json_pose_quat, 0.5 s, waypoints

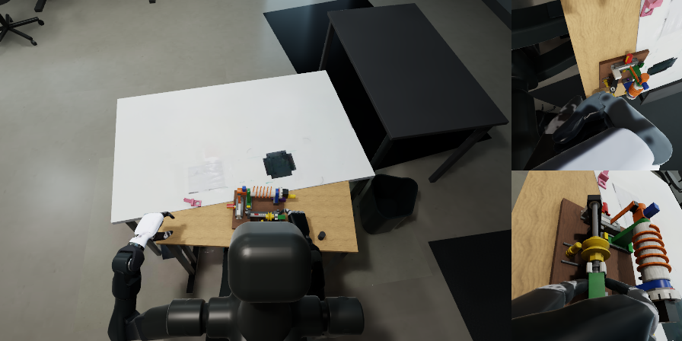R 408 -81 92, 43 72 -55, 82 -5 57, 16, tips -22 108 163, -23 146 179, -27 98 112, -47 103 114, -64 103 107. L 331 338 197, 16 -73 -67, 96 -5 29, 43, tips 48 104 159, 50 170 163, 42 111 103, 62 113 95, 77 117 89. Camera -90 27 1272, 52 -1 -85, -1 -100 0
{"right": {"position": [0.408, -0.081, 0.092], "rotation": [0.068, -0.554, -0.685, -0.469], "gripper": 0.016, "thumb": [-0.022, 0.108, 0.163], "index": [-0.023, 0.146, 0.179], "middle": [-0.027, 0.098, 0.112], "ring": [-0.047, 0.103, 0.114], "little": [-0.064, 0.103, 0.107]}, "left": {"position": [0.331, 0.338, 0.197], "rotation": [0.364, 0.700, 0.585, -0.188], "gripper": 0.043, "thumb": [0.048, 0.104, 0.159], "index": [0.050, 0.170, 0.163], "middle": [0.042, 0.111, 0.103], "ring": [0.062, 0.113, 0.095], "little": [0.077, 0.117, 0.089]}}

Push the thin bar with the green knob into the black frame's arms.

{"right": {"position": [0.440, -0.084, 0.102], "rotation": [0.018, -0.525, -0.687, -0.502], "gripper": 0.000, "index": [-0.023, 0.145, 0.179]}, "left": {"position": [0.330, 0.338, 0.197], "rotation": [0.365, 0.700, 0.584, -0.188], "gripper": 0.049, "thumb": [0.048, 0.105, 0.159], "index": [0.050, 0.169, 0.163]}}
